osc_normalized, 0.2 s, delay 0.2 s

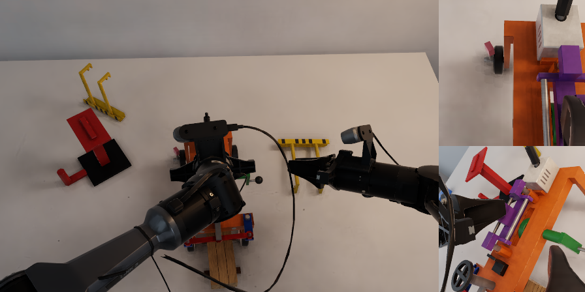R 369 -128 184, 42 82 -38, 49 -56 -67, 22. L 390 30 168, 65 3 -76, 8 -100 2, 10. Camera 15 26 813, 54 -2 -84, -3 -100 0

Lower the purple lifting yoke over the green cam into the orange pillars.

[0.000, 0.000, 0.000, 0.000, 0.000, 0.000, 0.55, -0.001, -0.001, -0.008, 0.000, 0.000, 0.000, 0.85]
